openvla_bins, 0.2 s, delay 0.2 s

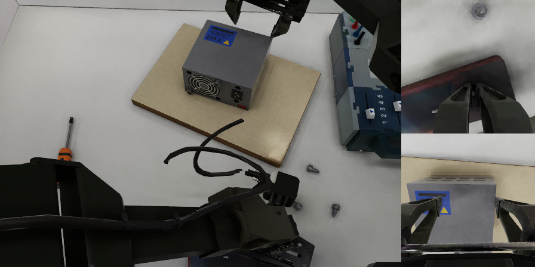R 109 -218 687, -5 30 95, 92 39 -8, 71. L 101 210 619, 4 43 90, 92 34 -20, 3. Camera 677, -4 -44 -89

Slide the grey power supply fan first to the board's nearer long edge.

129 121 145 128 128 128 255 128 128 128 128 128 128 0
